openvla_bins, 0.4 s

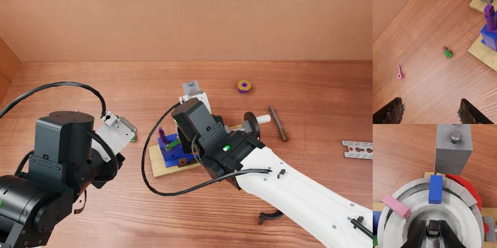R 24 3 638, -14 -26 96, 96 -28 7, 11. L -173 43 528, 1 -24 97, 72 68 16, 50. Camera 754, -6 -49 -87

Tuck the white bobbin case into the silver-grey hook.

129 133 134 130 125 130 0 128 128 128 128 128 128 139
